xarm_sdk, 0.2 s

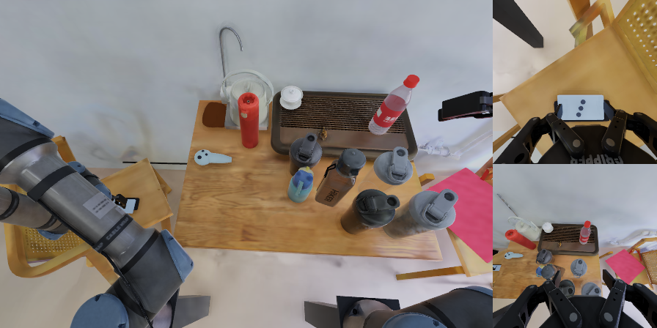R 370 -355 422, 47 0 -88, 3 -100 2, 87. L 382 648 -268, -10 -1 -99, -5 100 0, 87. Camera 81 -1 769, 46 6 -88, 5 -100 -4
right.set_servo_cartesian([370.3, -354.9, 421.8, 179.0, -28.1, 1.9])
right.set_gripper_position(848)
left.set_servo_cartesian([382.2, 647.8, -268.0, -179.9, -5.9, -177.3])
left.set_gripper_position(844)

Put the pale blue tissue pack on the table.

left.set_servo_cartesian([385.9, 647.3, -268.0, -180.4, -5.4, -165.4])
left.set_gripper_position(848)
